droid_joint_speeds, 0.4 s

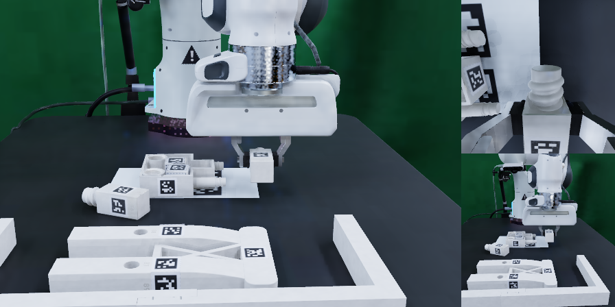R joints 14 19 -1 -160 1 180 63, 345 84 48, 0 1 -100, 10 99 1, 30. Camera 1068 -26 277, -95 9 -29, 9 100 0

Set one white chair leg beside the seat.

[0.00, 0.00, 0.00, 0.00, 0.00, -0.01, 0.01, 1.00]
